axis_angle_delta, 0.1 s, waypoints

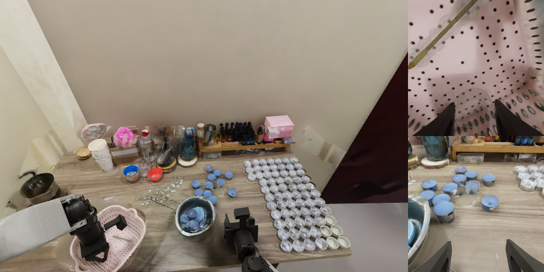R 516 -37 73, 94 12 -33, 13 -99 0, 55. L 413 410 27, -18 -8 -98, -80 -56 20, 41. Base. Camera 156 58 748, 76 1 -64, 0 -100 -2

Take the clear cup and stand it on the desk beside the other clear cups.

right position: -1.0 0.9 1.4; rotation: -0.08 -0.27 0.96 7.3; gripper: 5.6
left position: 0.4 0.1 0.8; gripper: 3.8
base: 0.0 0.0 0.0
